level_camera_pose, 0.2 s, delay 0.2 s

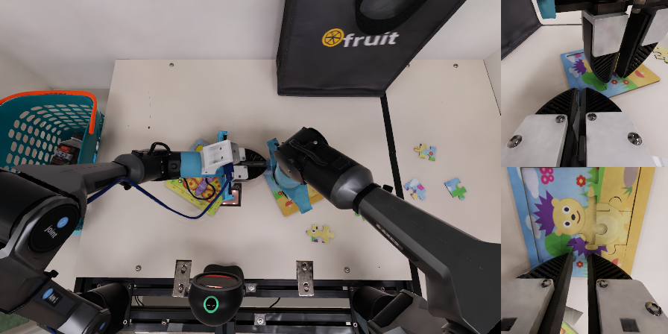R 77 564 121, 2 100 5, 43 3 -90, 17. L 21 565 168, 91 39 11, 11 2 -99, 4. Camera 585, -1 96 28, 100 1 0
R519641280502600505543503410017 L505641292591539511511502401004

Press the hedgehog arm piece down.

R519640280502600505543503410016 L502648291587548511512500401003
